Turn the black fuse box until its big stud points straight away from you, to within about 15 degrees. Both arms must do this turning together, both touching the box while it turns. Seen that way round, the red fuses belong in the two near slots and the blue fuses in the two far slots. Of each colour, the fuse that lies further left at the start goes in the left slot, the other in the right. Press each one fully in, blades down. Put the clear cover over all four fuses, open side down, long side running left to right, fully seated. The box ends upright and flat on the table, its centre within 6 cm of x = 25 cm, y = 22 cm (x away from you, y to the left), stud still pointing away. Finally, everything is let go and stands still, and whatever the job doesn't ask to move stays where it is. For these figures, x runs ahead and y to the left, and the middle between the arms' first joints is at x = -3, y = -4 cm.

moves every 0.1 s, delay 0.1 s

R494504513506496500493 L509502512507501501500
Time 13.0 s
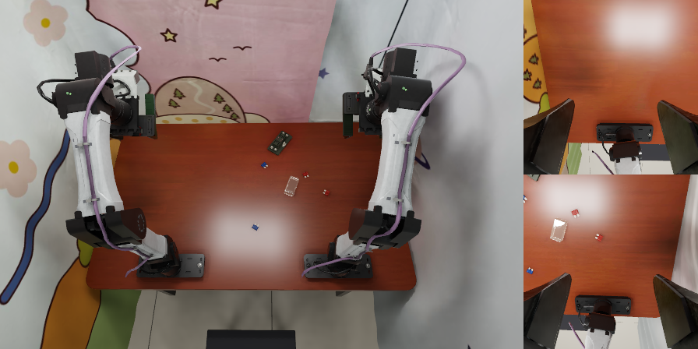C563 R568666362501590544600500499087 L420667364500589545600500500087

R488507525512492499493 L518503525514503501500
R487506526514491499495 L519502525515503501500
R483499528518489500490 L524498525518503500495
R481495529520488501490 L528498524520502500495
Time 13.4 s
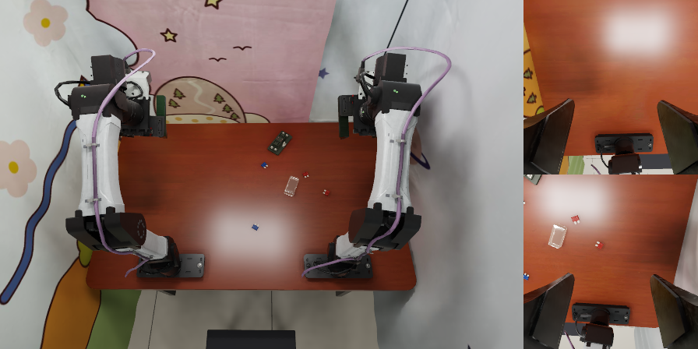C563 R566673367499588547600499504077 L426671370502586552600501494086

R477498529520486501494 L534502522520504499500
R475501527518485502491 L536503522519504498500
R475502526518485502491 L535503523519503497500
R475501524517486503494 L536503522519503496500
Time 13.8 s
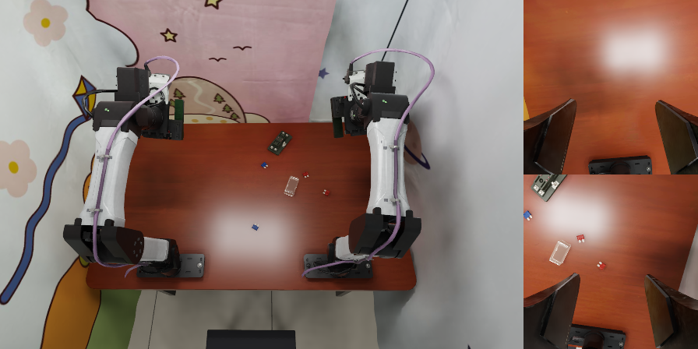C563 R560678374493582556599499515063 L438677374508579561599502485083

R474501523517485503490 L537503521518504496492
R473500524517485503490 L537501521519504495492
R473500523517485503494 L537499521519504495495
R473499523518485504490 L538500520519504494500
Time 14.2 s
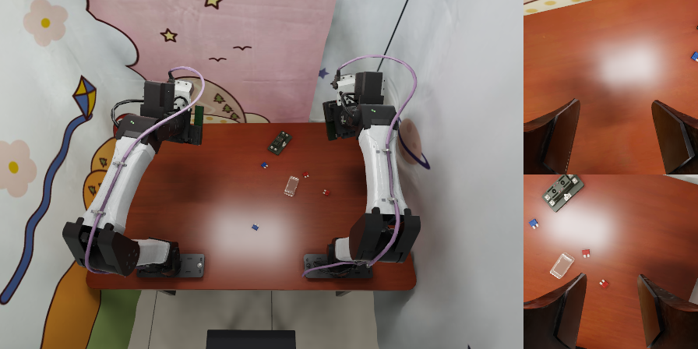C563 R554685379485578561597499526054 L451684378515572568597502477075

R473499523518485504491 L539498521519505493500
R474497522518485504494 L538497521519505492500
R472497523518484505490 L539496521519505492493
R472497523518484505490 L541497521519505491493
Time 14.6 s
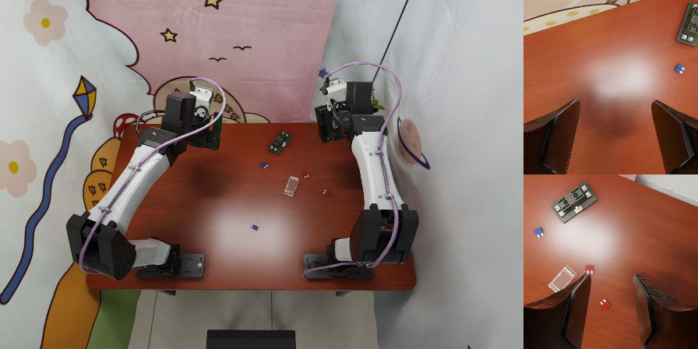C563 R549691384476571566593499536041 L463690381524564573595501468073

R472497522517484505494 L540497520519505491500
R472499522517484505491 L541500520518505491500
R471502523516483506491 L542503521517506491500
R472505523514484506494 L541503521516506491500
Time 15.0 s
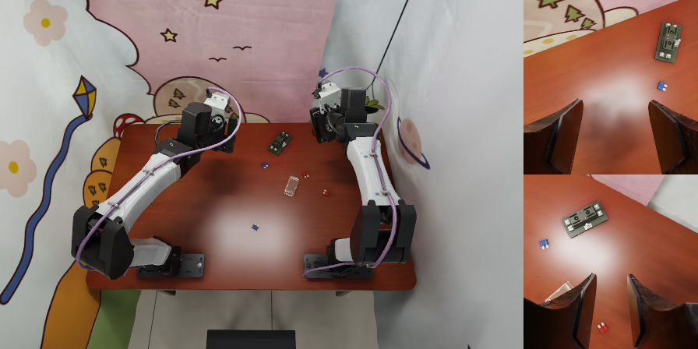C563 R543695389465563570589498546027 L475695384533553578592501460069

R472507523514483506490 L541503520516506491493
R471505523515483506490 L542502519516506490493
R472504521515484506494 L542501517516506490495
R471505521515484506491 L541504517515507491500
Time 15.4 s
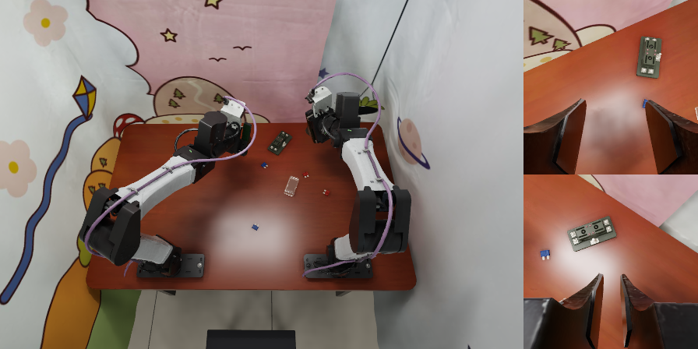C563 R537702394455556569583498556018 L488702388542544579588500453062

R472506522515485506491 L541504516515507491500
R473507521514485505495 L539504515514507491500
R476511520511487505500 L535510513511506493494
R477514518509489504500 L531515512509506495494
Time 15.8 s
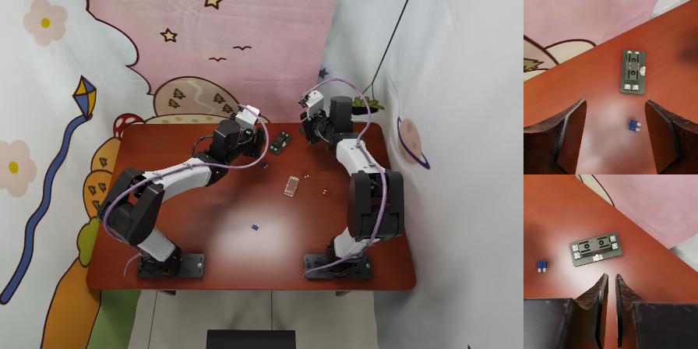C563 R532709400446550568577498563007 L498709392549537579585499448059

R479518516507491503500 L529519511507505496500
R481514512506492503500 L524514509506505497500
R483512508505493503493 L520511509506504497500
R484510506504494502493 L517505511506503497500
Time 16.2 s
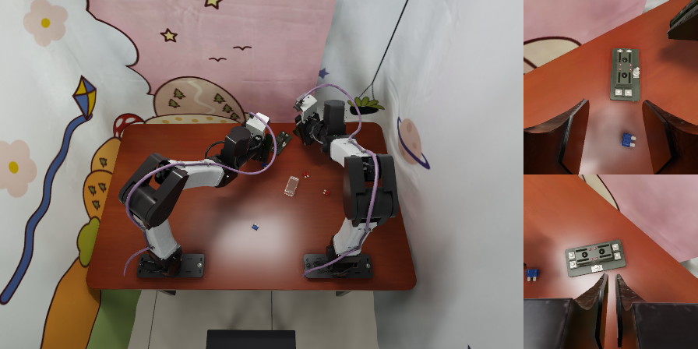C563 R528717403443548566575498566002 L504720393551537578584500445056

R484510504502494502500 L516505511505503497500
R485506502502495502500 L514499509505503498500
R487505502502496502500 L515494510506503497500
R488503502502496502500 L516490511506503497500
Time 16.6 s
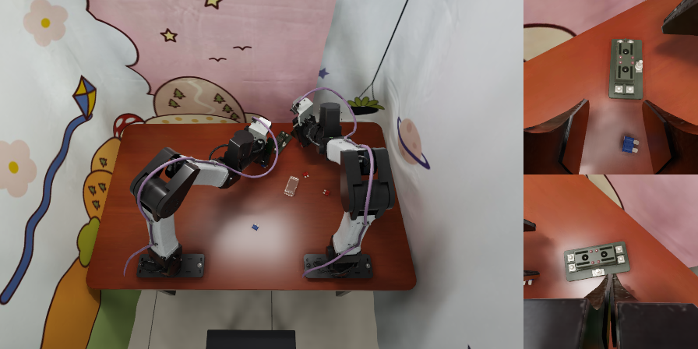C563 R526721404442549565574498568000 L504726394550539577584500445056

R489506502501496502500 L516492511506503497500
R490507501500496502500 L515494510505503497500
R490506501500496502500 L514495509505503497500
R489504501501496502500 L514494509505503497500
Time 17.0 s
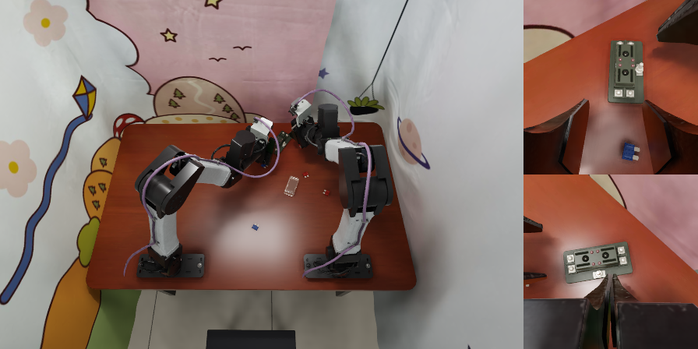C563 R525724404441550564573499568000 L506729396550539577584500445056

R489503502501496503500 L514493509505503497500
R489501502502497503500 L514491509505503497500
R491499502502497503500 L513489508505503497500
R491497501502497503500 L513488507505503497500
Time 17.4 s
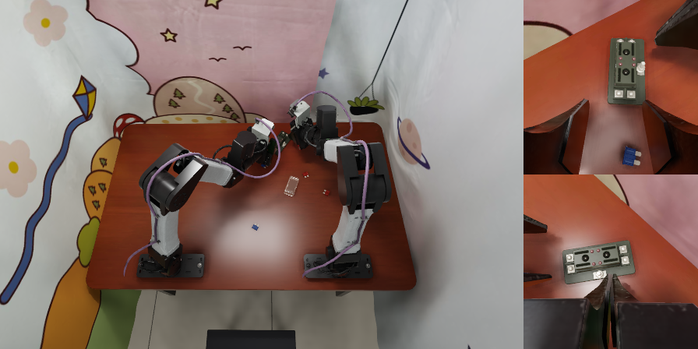C563 R524726405441550563573499569000 L506730397550539577584500445056

R491497500501497503500 L512487506505503497500
R492498499501497502500 L512487506505503497500
R492498499501497502500 L512488506505503497500
R492499499500497502500 L512488506505503497500
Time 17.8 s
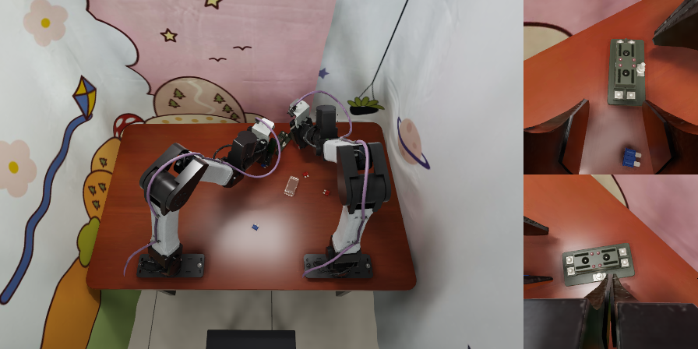C563 R523726405440549563572499569000 L507730397551539577583500445056

R494499499500498502500 L510489505504503498500
R497499499 L506493502503502499500
R499498500 L503497501
hold
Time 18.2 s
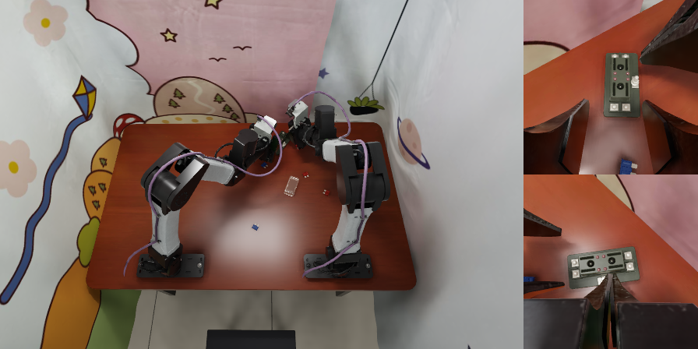C563 R522726405438548562571500570000 L509727398553534577582501443056

hold
hold
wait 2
R497500506 L505504505
R494500512 L511508510
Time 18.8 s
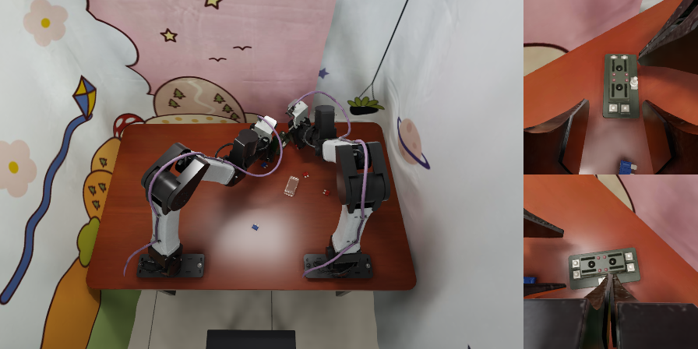C563 R522726405438548562571500571000 L510727399553534577582501443056

R493501514501501500500 L514511512500500499500
R493498516 L512511511
R496496515504501500500 L507509507
R498496515504502499500 L504507505
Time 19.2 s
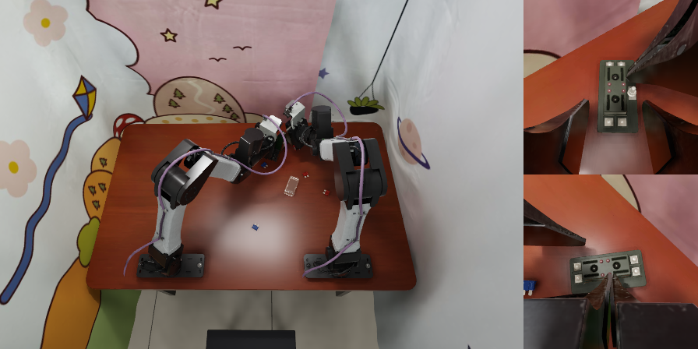C563 R519729405437549560570502571000 L514732402554535577582501442056

R499498513503502499500 L501508502
R499500512503502499500 L500511500499500500500
R500498512503502499500 L499508499
R501496511503502499500 L499504499499500500491
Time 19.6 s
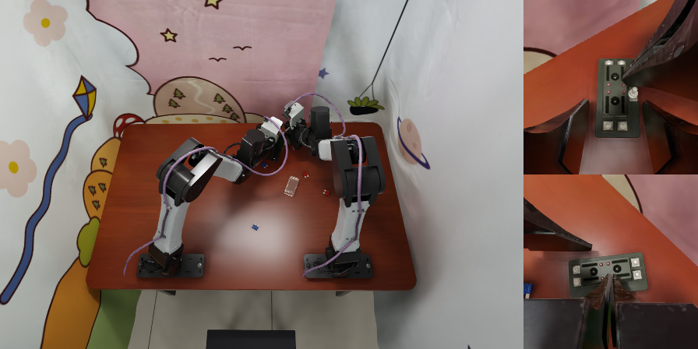C563 R519731406437549560570503572000 L514735402554535576581501442056

R502494511503502499500 L499501500500499499491
R502493511503502499500 L499501500500499499494
R502493510503502499500
R502493510503502499500 L499502499
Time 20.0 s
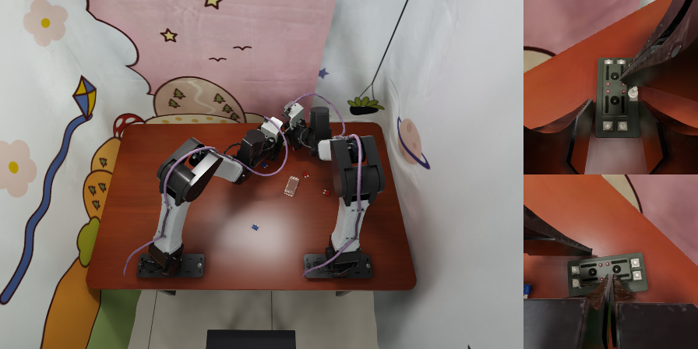C563 R519730406436548560570502572000 L514734403554535577581501442047

R502495509502502499500 L498502499
R502497507 L498502499499499500470
R501500503 L498503499499500500470
L498503499499500500482
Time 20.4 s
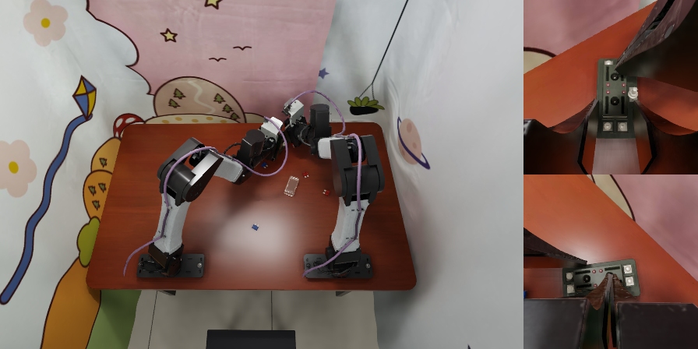C563 R519729409438547562571500571000 L514734403554534577581501442028

L498503499499500500490
L498502499499500500490
L498502499499500500490
R499504500501500500500 L498502499
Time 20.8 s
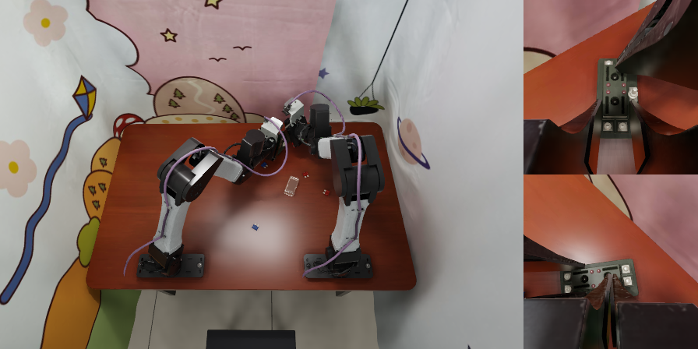C563 R519729409438547563571500570000 L514734403554534577581501442028

R499506502 L499502499
R499506502502500500500 L499503498
R500507499 L500502498
R500506498501500500500 L499503498
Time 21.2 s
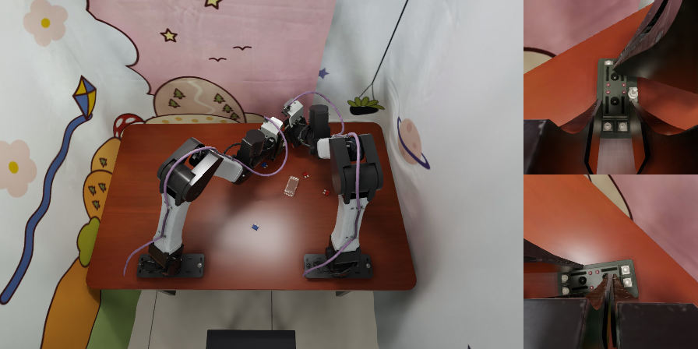C563 R519730410438547563571499570000 L514734403554534577581501442028

R500509496499500500500 L499502498
R501513494 L499502498
R501512493 L500502498
R501510493 L500502498
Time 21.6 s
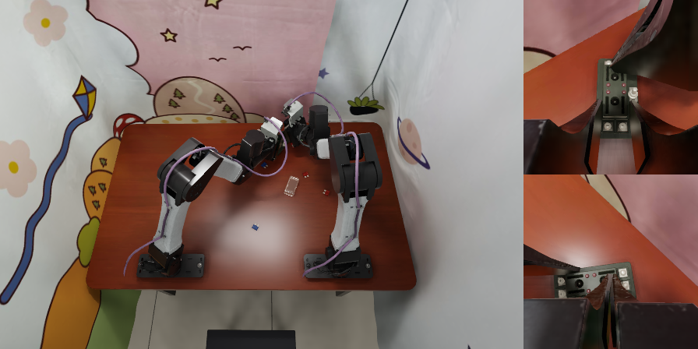C563 R519731411438546564571498570000 L514734403554534577581501442028

R501510492 L500502498
R501510492497500500500 L499502499
R501510492497500500500 L499502499
R501510492497500499500 L499502499
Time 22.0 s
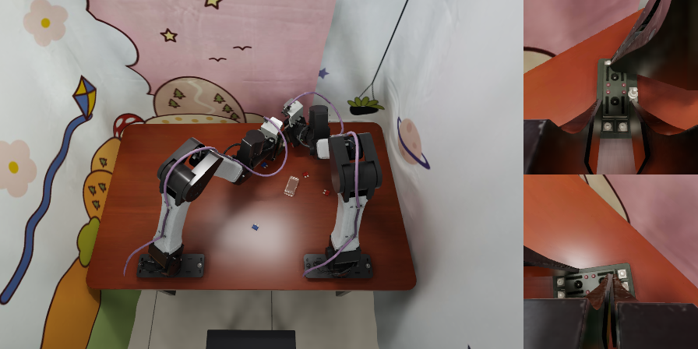C563 R519731411438546564571498570000 L514734403554534577581501442028

R501510492497500499500 L500502499
R501510492496500499500 L500502498
R501510492496500499500 L500502498
R501509492496500499500 L500502499
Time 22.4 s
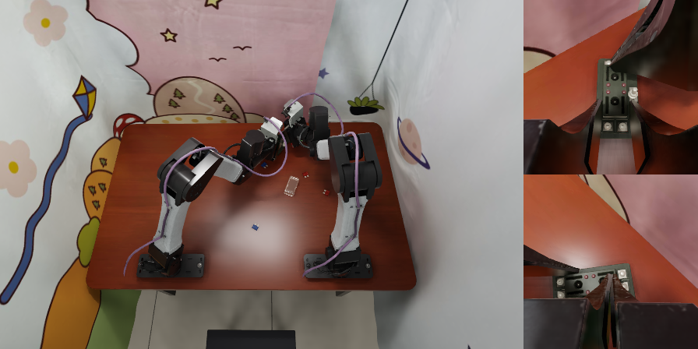C563 R519731411438545565571497570000 L514734402554534577581501442028

R501509492495500499500 L499502499
R501509493495500499500 L499502499
R501509493495500499500 L500502499
R501508494496500499500 L500502499
R501508494496500499500 L500502499
R501508494496500499500 L500502499
R501507494496500499500 L500502499
R501507494496500500500 L500502499
R501507494496500500500 L500502499
R501508494496500500500 L500502499
R501507494496500499500 L500502499
R501507494496500499500 L499502499
R501507494496500499500 L500502499
R501507494496500500500 L500502499
R501507494496500500500
R498510491495497500500 L496502501500496501490
R496512488494494500500 L493501503500493501490
R493512487494491500500 L489501503500489501490
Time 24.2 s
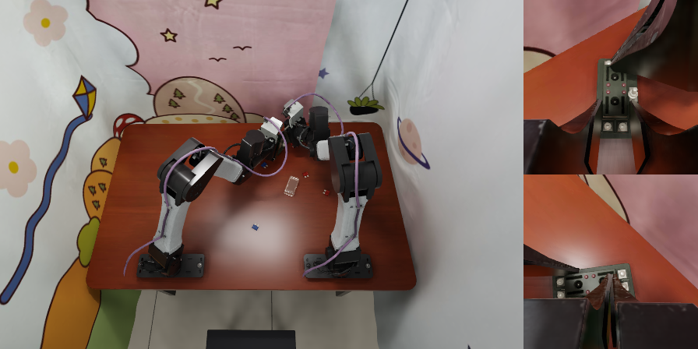C563 R519731411438544565571497570000 L514734402554534577581501442028

R490513486493488501500 L487502503500486501490
R488513486492486501500 L485502502500483502490
R487513487491484502500 L483502502500481502490
R486512489492484502500 L481503501500480502490
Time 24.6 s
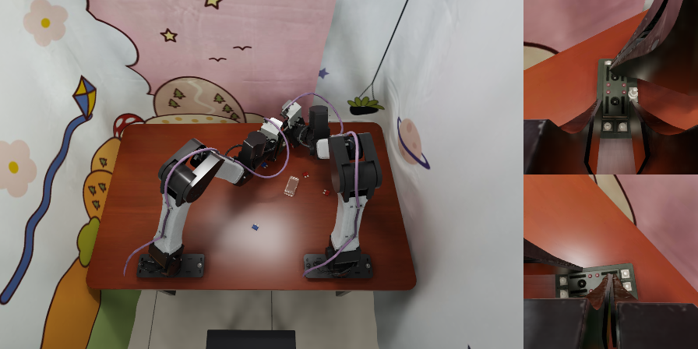C563 R517731410433545559565496576000 L514734402549534581586500448028

R486512491494484502500 L479503501499480502490
R485512486493483501500 L479503500499480503490
R483513482493483501500 L478503500499479503490
R484514480492483501500 L477503499499479504490
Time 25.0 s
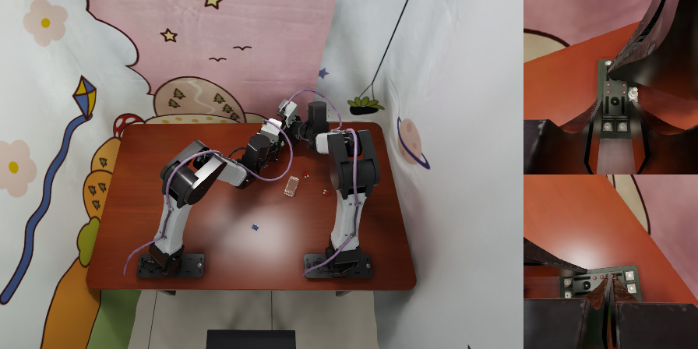C563 R513731409426546550554497584000 L512734402539533586591499459028

R484515480491482502500 L476503499499479504490
R485515487491482502500 L475503500499479505490
R487514492492483502500 L475503500499479505490
R488514492492484501500 L475503499499479506490
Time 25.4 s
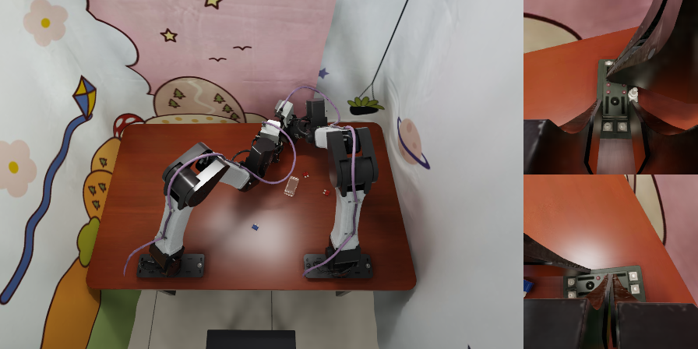C563 R510731408419546537541499591000 L510734401528532591596498472028

R489514491493485500500 L475504499498479506490
R490514493495486500500 L477503499498479507490
R490513495497486499500 L478503499498480507490
R490513498498488499500 L480503499499482506490
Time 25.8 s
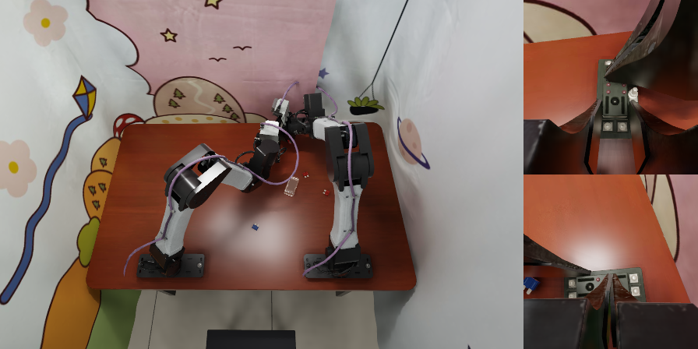C563 R507731408415546525528501596000 L508734401516533593599497484028

R491512501499490499500 L482502499499484506490
R493511503501492499500 L485501500500487505490
R494511505502494498500 L487501500500489506490
R496511505502497498500 L488501501500491506490
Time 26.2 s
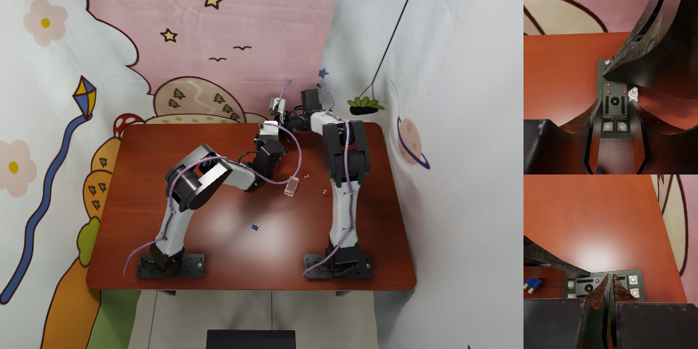C563 R504731408412545517520501598000 L507734401509534594600496492028

R497511506501498498500 L489501501500492506490
R498503509504499498500 L490501501500493506490
R498496512506499499500 L490501501500493506490
R498489512508500499500 L490501501500494506490
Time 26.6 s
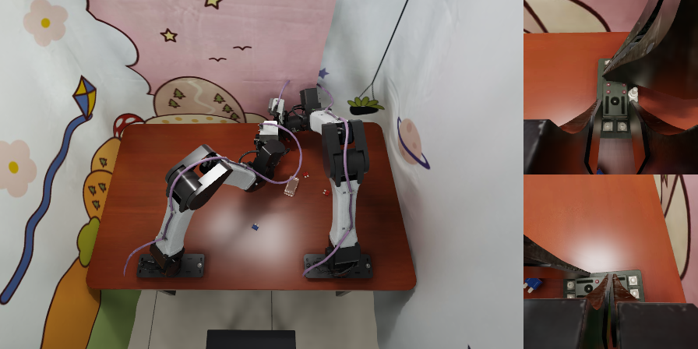C563 R504731408412545516518500598000 L506734401507535594600497494028

R498483513509500499500 L490501501501494505490
R498479514510500500500 L491500502501495504490
R499475515511500500500 L492500502501496503490
R500475515511501500500 L494500503501497502528
